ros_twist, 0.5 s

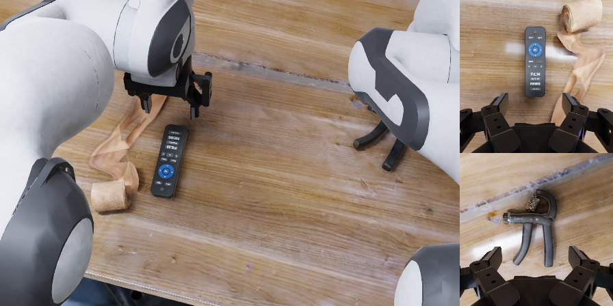R 687 -181 99, 0 0 -100, -33 -94 0, 85. L 594 201 106, -17 -1 -99, -7 100 0, 70. Camera 117 -14 1043, 41 10 -91, 23 -97 0

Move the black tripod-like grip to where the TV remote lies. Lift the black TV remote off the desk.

right_twist: {linear: {x: 0.000, y: -0.001, z: -0.004}, angular: {x: 0.00, y: 0.00, z: 0.00}}
right_gripper: {position: 0.085}
left_twist: {linear: {x: -0.001, y: -0.001, z: -0.004}, angular: {x: 0.00, y: 0.00, z: 0.00}}
left_gripper: {position: 0.070}
